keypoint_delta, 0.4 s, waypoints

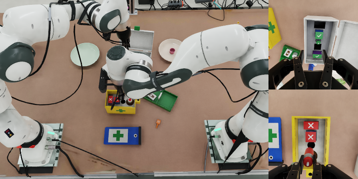R -63 893 408, 0 100 -1, 3 1 100, 23. L -38 840 662, 13 99 -4, 8 3 100, 50. Camera 1070, 0 90 44, 100 0 0

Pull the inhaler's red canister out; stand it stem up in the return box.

R503497499500501525499500481 L549546511473500514468504506
